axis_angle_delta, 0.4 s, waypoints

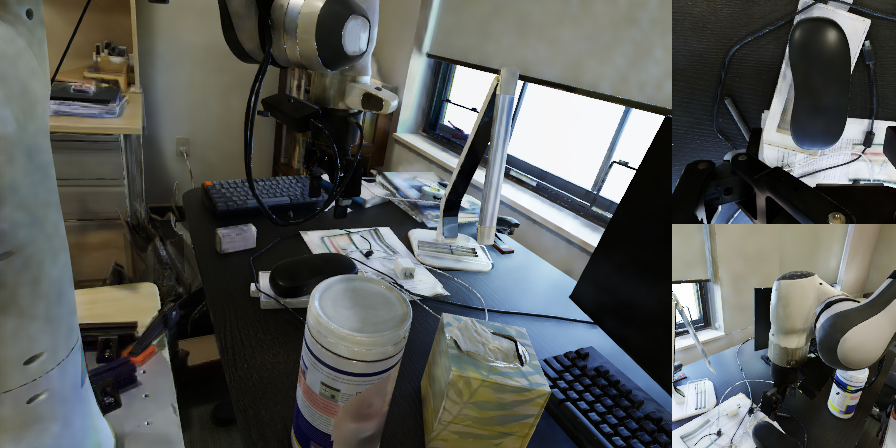R 398 257 177, 1 -3 -100, -5 100 -3, 88. Camera 91 -337 467, 44 79 -43, 89 -43 13

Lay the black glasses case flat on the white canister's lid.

position: -0.1 2.5 -7.2; rotation: 0.36 0.22 0.91 4.4; gripper: 8.8
